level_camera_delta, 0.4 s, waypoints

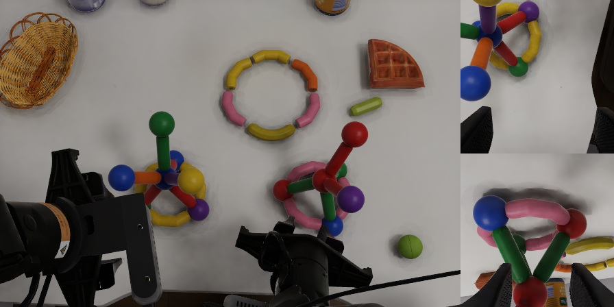R 92 709 160, 14 76 63, -95 -7 29, 36. L -141 589 134, 19 95 25, 16 23 -96, 64. Camera 805, -1 93 36, 100 1 0

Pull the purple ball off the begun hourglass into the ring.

R520497496508476481501 L511485508489486484501
